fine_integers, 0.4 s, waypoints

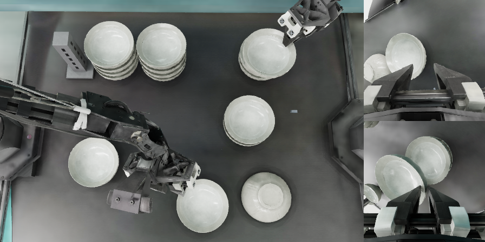R 204 -230 147, -20 36 -91, 50 -76 -41, 9. L -124 24 82, -47 -28 -84, 17 90 -40, 38. Camera -162 -4 799, 26 1 -96, 1 -100 -1
20356,-23035,14662,-26124,-7806,1341,922,-12385,2404,8179,-3568,-26268,4939,3824

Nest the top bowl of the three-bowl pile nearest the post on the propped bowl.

23511,-23848,14049,-26231,-7053,1271,0,-12459,2299,8386,-3569,-26262,4944,3846
